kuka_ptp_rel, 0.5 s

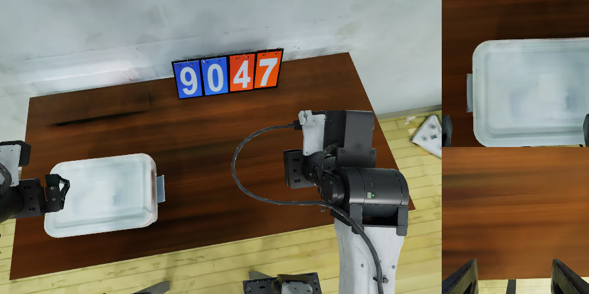R joints -8 76 97 -83 -6 -8, 277 -254 313, 48 3 -88, 3 -100 -2, 53. L joints 14 76 97 -83 7 12, 275 277 312, 48 -1 -88, -1 -100 1, 98. Camera 108 -72 853, 37 -4 -93, -10 -99 0

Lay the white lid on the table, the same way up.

R: PTP_REL {A1 26.58, A2 6.98, A3 1.41, A4 1.38, A5 3.07, A6 25.85}
R: GRIP(47.5)
